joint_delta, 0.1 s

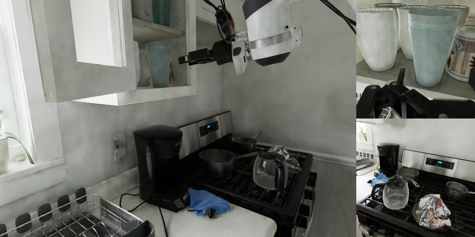R joints 0 -24 11 -120 79 165 103, 615 122 596, 89 41 -18, 42 -91 0, 88. Camera 91 625 538, 73 -66 -19, -67 -74 -2

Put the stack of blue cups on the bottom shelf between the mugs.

done
